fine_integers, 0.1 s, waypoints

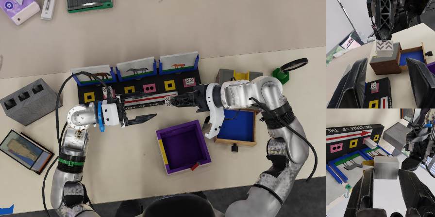R 302 -41 206, 18 79 -58, -34 61 72, 28. L 298 23 204, 7 -100 -1, -92 -7 -37, 44. Camera 70 17 958, 28 -3 -96, -11 -99 0
30249,-4083,20582,-3346,25229,12226,2811,29831,2254,20380,10741,-14708,15332,4438

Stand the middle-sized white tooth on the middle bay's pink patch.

30288,-4113,20561,-3353,25301,12193,0,30127,877,20202,10827,-14757,15304,4446
